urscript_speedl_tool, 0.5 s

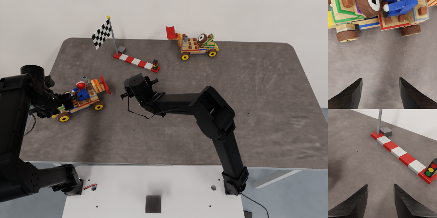R -122 713 577, -34 42 84, 90 -13 43, 30. L -374 660 394, 4 95 30, 95 -14 29, 43. Camera 836, 1 86 52, 100 -1 0

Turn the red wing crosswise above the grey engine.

speedl(in_tool([-0.019, -0.137, 0.000, 0.10, 0.18, 0.08]), a=5) # right
rq_move(169) # right
speedl(in_tool([-0.030, 0.010, -0.002, -0.05, 0.08, 0.48]), a=5) # left
rq_move(128) # left
